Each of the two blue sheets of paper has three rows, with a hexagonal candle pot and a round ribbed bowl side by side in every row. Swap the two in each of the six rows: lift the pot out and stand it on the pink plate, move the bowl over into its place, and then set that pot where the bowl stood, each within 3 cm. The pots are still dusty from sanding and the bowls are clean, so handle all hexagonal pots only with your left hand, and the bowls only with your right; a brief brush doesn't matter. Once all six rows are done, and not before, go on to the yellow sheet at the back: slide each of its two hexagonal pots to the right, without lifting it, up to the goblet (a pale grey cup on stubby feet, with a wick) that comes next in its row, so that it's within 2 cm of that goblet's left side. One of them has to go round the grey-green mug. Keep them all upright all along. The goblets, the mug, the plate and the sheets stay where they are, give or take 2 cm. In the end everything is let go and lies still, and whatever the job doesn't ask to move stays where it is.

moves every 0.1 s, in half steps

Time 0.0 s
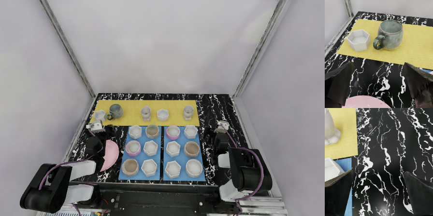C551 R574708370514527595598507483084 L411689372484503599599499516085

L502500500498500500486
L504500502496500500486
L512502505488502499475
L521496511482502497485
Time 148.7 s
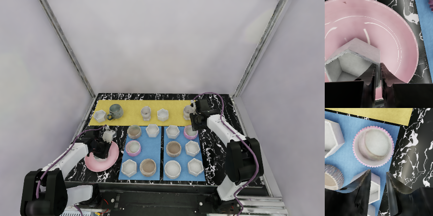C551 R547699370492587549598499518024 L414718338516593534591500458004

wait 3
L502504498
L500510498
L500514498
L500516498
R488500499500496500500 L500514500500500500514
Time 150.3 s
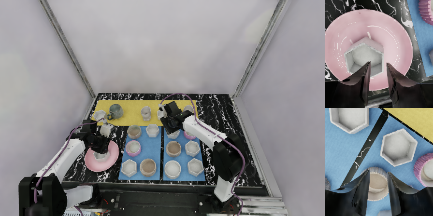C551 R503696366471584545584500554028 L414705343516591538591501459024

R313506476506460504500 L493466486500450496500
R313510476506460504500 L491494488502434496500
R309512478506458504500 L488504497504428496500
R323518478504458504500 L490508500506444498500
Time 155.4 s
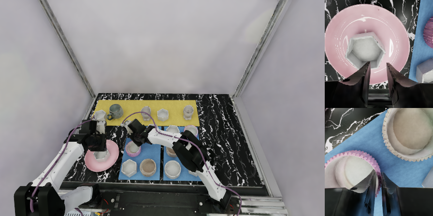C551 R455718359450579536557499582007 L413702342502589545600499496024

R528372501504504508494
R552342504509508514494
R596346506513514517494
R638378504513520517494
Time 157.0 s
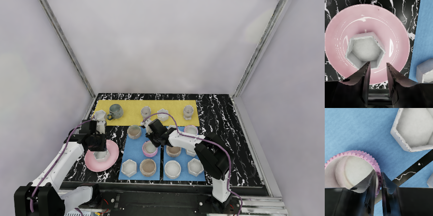C551 R482714356454578542566499575007 L413702342502589545600499496024

R499498512
R500498510
R500500508
R500498508
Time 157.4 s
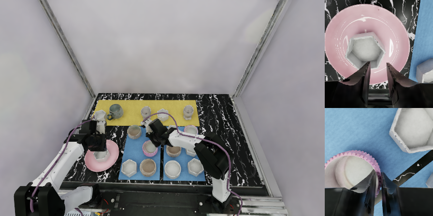C551 R482714357454578542567499574007 L413702342502589545600499496024

R498496506
R498496504
R496494504
R496494502
R496494502
R496494502
R496494502
R496494502
R496494502
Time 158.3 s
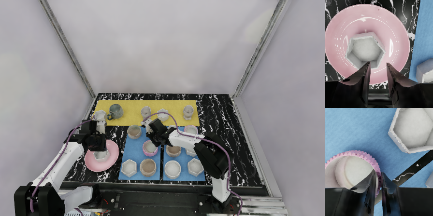C551 R482714357454578542567499574007 L413702342502589545600499496024

R498496502
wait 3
R500504500
R500510500
R500518500
R500526498
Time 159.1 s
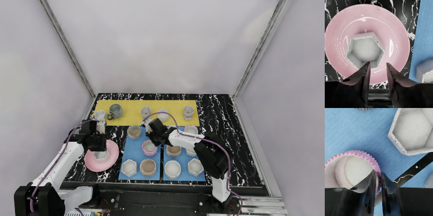C551 R481714358453577543567499574007 L413702342502589545600499496024

R502532496
R506534494
R510532492496500496514
R511528487496500496506
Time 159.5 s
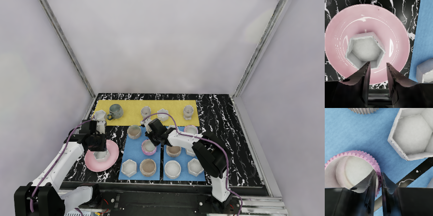C551 R480715359452576544567499574012 L413702342502589545600499496024

R513528485496500494505
R515528483494500494500
R517532481492500492500
R517532481492500492500
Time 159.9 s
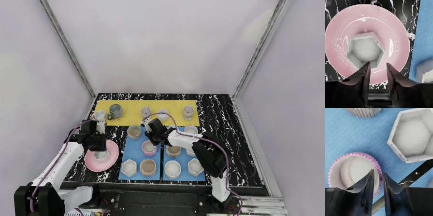C551 R480715360451575545567499574013 L413702342502589545600499496024

R517532481492500492500
R517524483494500492511
R511512487494500494511
R510468490496500496509
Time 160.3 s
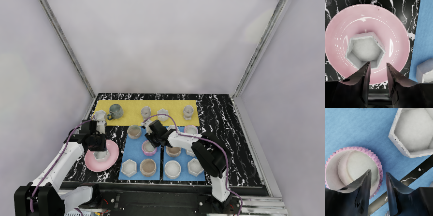C551 R481718358453577543567499574023 L413702342502589545600499496024

R511432487
R511396487
R508358494
R521360485506502506500
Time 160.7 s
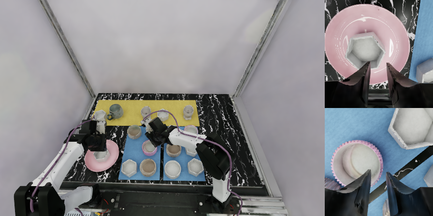C551 R483709356455579541567500574024 L413702342502589545600499496024

R541384470506506506500
R589426436502512502500
R626460412498518498500
R646490403496522496500
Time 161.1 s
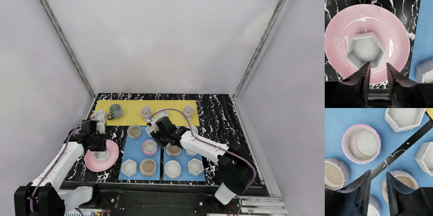C551 R494698347454577544569500572024 L413702342502589545600499496024

R638496412498524498500
R596504444500520498500
R563514465498516496500
R532512489498510496500
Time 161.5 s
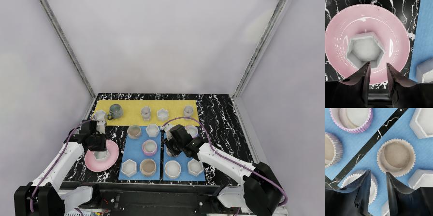C551 R507698338456577547573500568024 L413702342502589545600499496024

R520510497498508496500
R514500501500508498500
R510496502500508500500
R510496502500506500500
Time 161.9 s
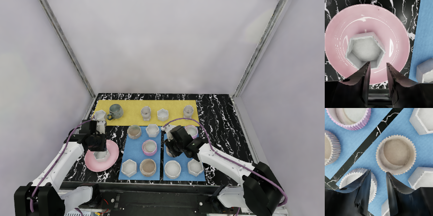C551 R509700337458578546574500567024 L413702342502589545600499496024

R510496502500506498500
R508496502
R506496498
R502496498
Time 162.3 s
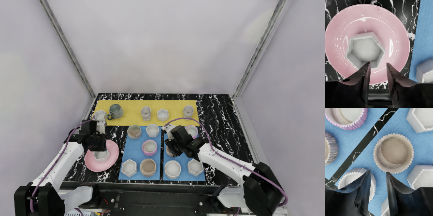C551 R510700338460578548576500565024 L413702342502589545600499496024

R500496498
hold
hold
R496496500
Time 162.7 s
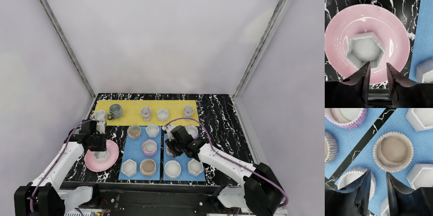C551 R510700337460579547576499565024 L413702342502589545600499496024

R496496502
R496496502
R496496502
R496496502
R496496502
R496496502
R496496502
R496496502
R496496502
R498496504
R498496504
R498498502
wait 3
L500502498498506500500
L502506496498512500500
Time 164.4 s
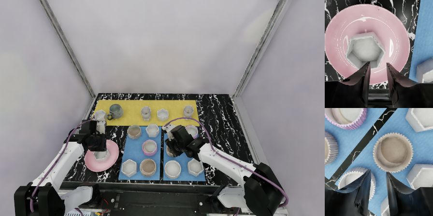C551 R510699337460578548576499565024 L412702342502589545600500495024

L506518492494538502505
L511530485488560501505
L513536483486568501506
L511532483488564499500
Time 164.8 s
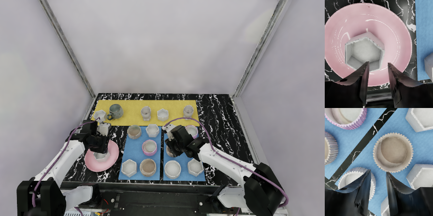C551 R510699337460578548576499565024 L413706341510592539596501473030

L509520488494546498500
L510510492498530496500
L508504494498516496500
L506504494498508496500
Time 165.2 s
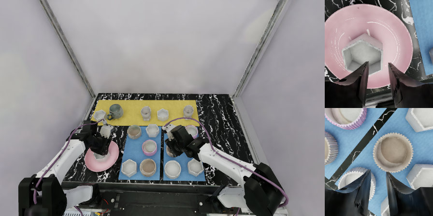C551 R510699337460578548576499565024 L414707340515592536591501459030

L506504494498504496500
L506502494498502496500
L504504494
L502502494
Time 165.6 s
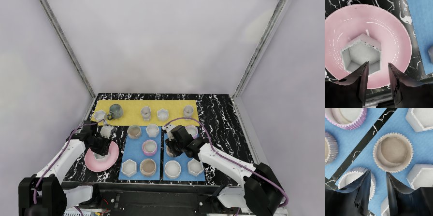C551 R510699338460578548576499565024 L414707340516592535591500458030

L502502496
hold
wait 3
L500508500
L500516500502500498500
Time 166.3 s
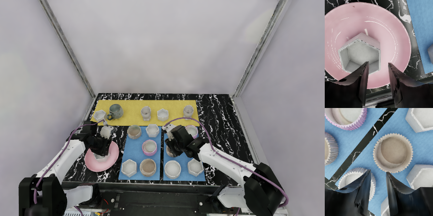C551 R510699338460578548576499565024 L414708339517593534591499458030

L500542500506500496500
L498562506514498495500
L497556514516498495500
L497538524520500497500
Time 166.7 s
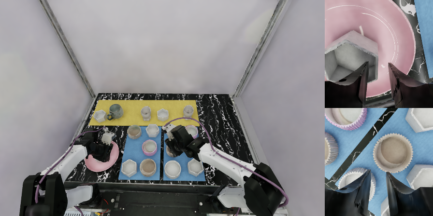C551 R510699338460578548576499565024 L414719335518593532591496459030

L500508536520502497500
L500498536518502499500
L499494528514502499500
L499496522510500500500
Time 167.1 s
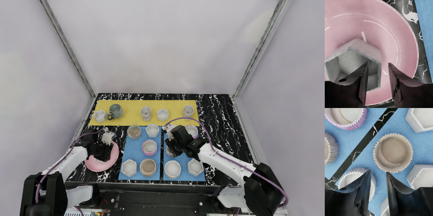C551 R510699338460578548576499565024 L414720337519591537591498458031

L499498516508500500470
L499498514506500500470
L499498512506500500480
L498500508
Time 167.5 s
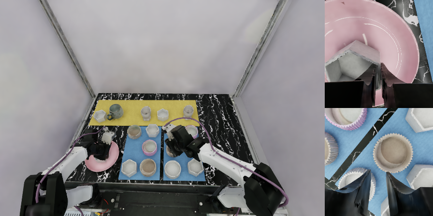C551 R510699338460578548576499565024 L414719338520590538591498458004

L498500508
L498500508
L498500506
L498500506
L500488506
L500478504
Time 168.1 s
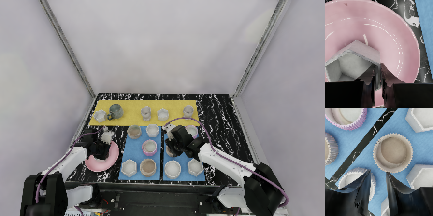C551 R510699338460578548576499565024 L414719339519590539591499458004

L502436502
L502392504
L502368506
L500364508506500500497
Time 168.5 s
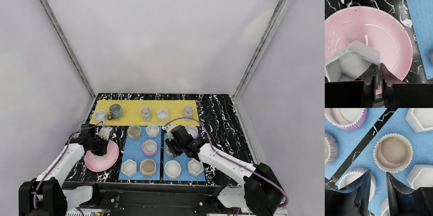C551 R510699338460578548576499565024 L414707341520589541591499458004

L522408495500506500497
L541446484496512500497
L594464490498528498497
L636462502502540498497
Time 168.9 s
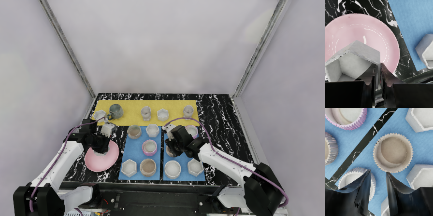C551 R510699338460578548576499565024 L419701340523589538588498452004

L669464519508548496497
L684472530510550496497
L662486535510540498497
L642490540512532497497
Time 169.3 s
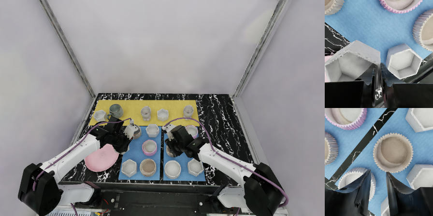C551 R510699338460578548576499565024 L449701339536590525565495424004

L592502540514516495497
L554514538514506495497
L523540531512498497497
L513568521508496502497
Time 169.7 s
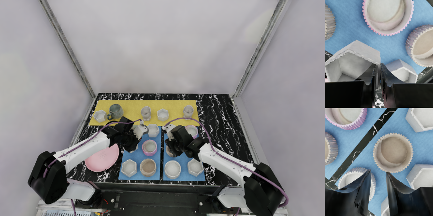C551 R510699338460578548576499565024 L457706342539589524559496419004

L507580514504496506497
L507572516504496506497
L511540524508496502497
L515516525512496499497
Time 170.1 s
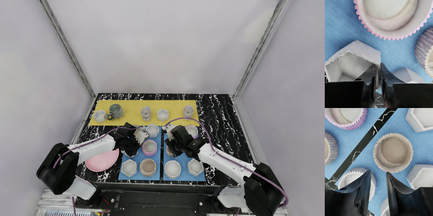C551 R510699338460578548576499565024 L456719341535591520560495420004

L513500523512496499497
L511494518510496500497
L507494512508496502497
L504496508506496502497
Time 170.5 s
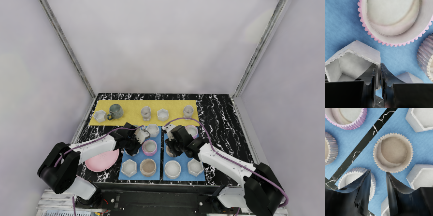C551 R510699338460578548576499565024 L457719343537590523560497420004

L504496506504496502497
L504496506504496502497
L504494508
L502494508
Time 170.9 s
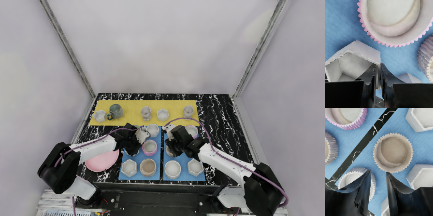C551 R510699338460578548576499565024 L458719343536590524560498420004

L502494508
L502494506
L504494506
L504494504
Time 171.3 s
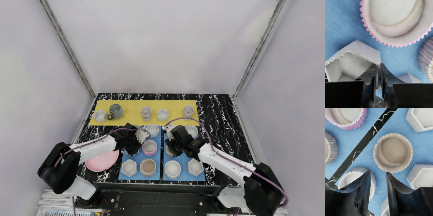C551 R510699338460578548576499565024 L457719343535590525561499421004

L504494504
L504494504
L504494504
L504496504
L504496502
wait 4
L500504500
L500510500
L500516500
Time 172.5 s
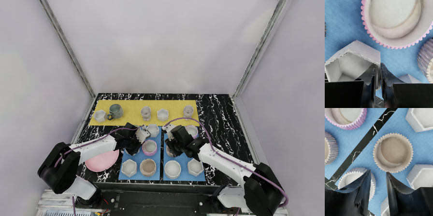C551 R510699338460578548576499565024 L458719344535590526561499421004

L498522500
L496526496
L494528492
L491526488496500502514
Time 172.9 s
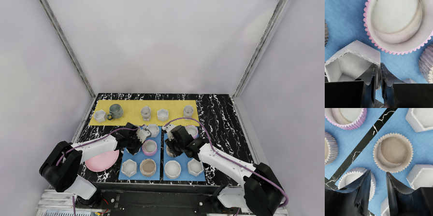C551 R510699338460578548576499565024 L459719346536589528561500421004

L489526486496500502509
L489524484494500502508
L487524481494500504500
L485526479492500504500
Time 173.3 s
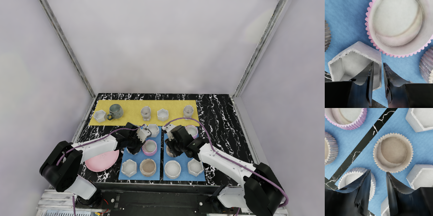C551 R510699338460578548576499565024 L460719347537588529561500421013

L483526477492500506500
L485524479492500504500
L491510486494500504511
L496498492496500502511
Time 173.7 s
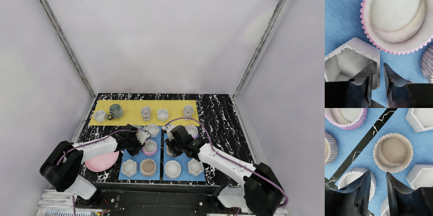C551 R510699338460578548576499565024 L458722345536589527561499421019

L494460492496500502509
L494424490
L492386496
L492358502
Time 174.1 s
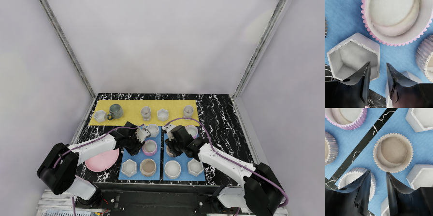C551 R510699338460578548576499565024 L458714344535590526561499421024

L465376528504492496505
L434410541502484496505
L387440575500472496506
L362448600504468494500
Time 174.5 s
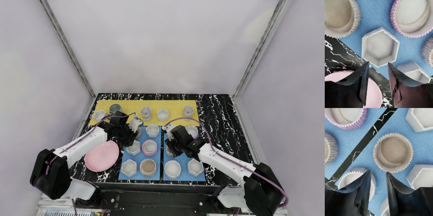C551 R510699338460578548576499565024 L451702351534589531568499427029

L359444624510466490500
L362448634511468487500
L366460634512470489500
L368466634514472489500
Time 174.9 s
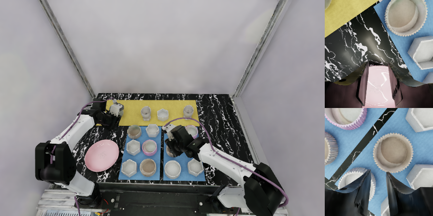C551 R510699338460578548576499565024 L424696374528585544586498448031

L366474634516470489500
L364480638518470489500
L362488644520468491500
L360492648522466493500
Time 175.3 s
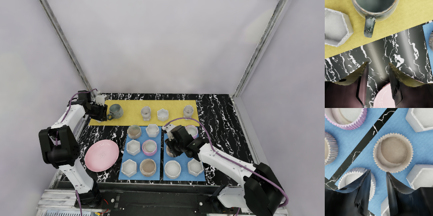C551 R510700338460578548576499565024 L401698394522583552594497466031

L362498648522464495500
L360502646520462493500
L380508627518466495500
L397514607516470495500
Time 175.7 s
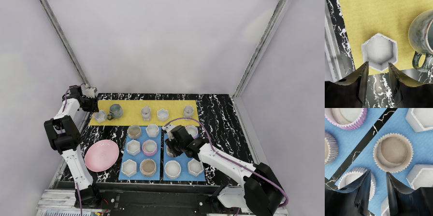C551 R510700338460578548576499565024 L383702414514579560598497481031

L437522561510480498500
L462522538508486500500
L479510519506492502500
L483498517508494502500
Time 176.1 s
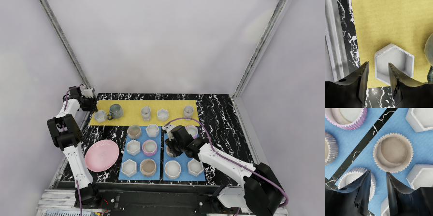C551 R510700338460578548576499565024 L376708421511578562599496488031

L484498511506496502500
L486498507
L488500503
L488502503
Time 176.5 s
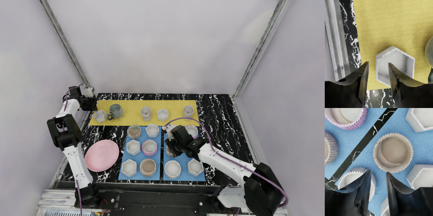C551 R510700338460578548576499565024 L376708421511577564599496488031

L488502501
L488500501
L490500500
L492500500
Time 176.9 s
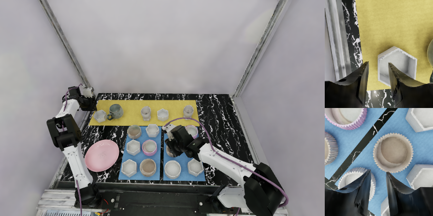C551 R510700338460578548576499565024 L375708422510576564599496489031

hold
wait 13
L502498498
L504498494
L504516492500502502500
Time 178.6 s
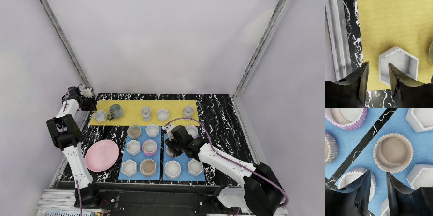C551 R510700338460578548576499565024 L374709421509576564599496490031

L505534488
L503552488502504504500
L502556494504504506500
L500532504508504508500
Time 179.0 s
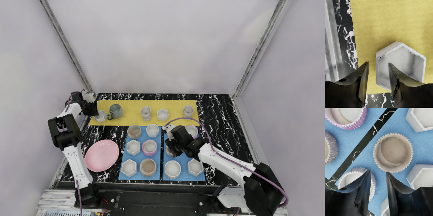C551 R510700338460578548576499565024 L375717418510578561599495490031

L496510510510504508500
L497498512508504506500
L500496506506504506500
L502498502502504504500
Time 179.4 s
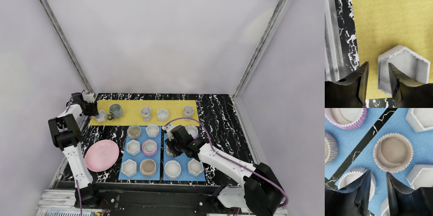C551 R510700338460578548576499565024 L375719420509576564599497490031

hold
hold
hold
hold
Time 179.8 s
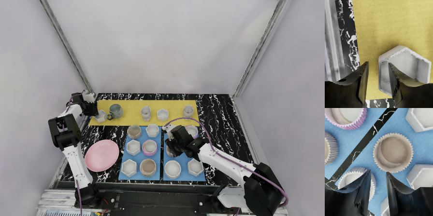C551 R510700338460578548576499565024 L375719420509576564599498489031

hold
hold
L500494500
L500494500
L500494500
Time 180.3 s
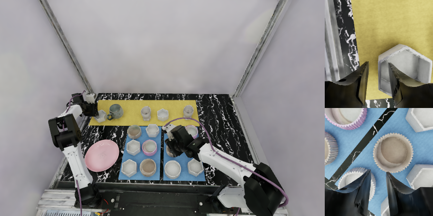C551 R510700338460578548576499565024 L375720419509576564599498488031

L500494500
L498492502
L500492502
L500494502
L500494502
L500494502
L498494502
L500494502
L500494502
L500494502
L498494502
L498494502
L500494502
L500494502502500500469
L500498502502500500469
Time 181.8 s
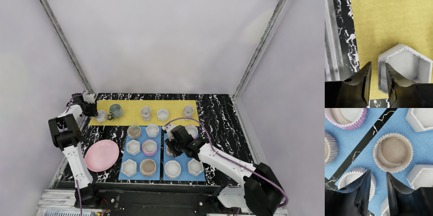C551 R510700338460578548576499565024 L375720419509576564599498488021

L500498502502500500480
hold
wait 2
L500508502
L500512500
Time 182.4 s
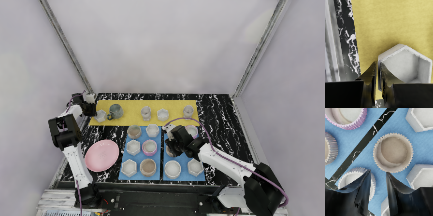C551 R510700338460578548576499565024 L375720420509576564599499488004

L500514498
L502516496
L501516488498500500497
L501518478496498500497
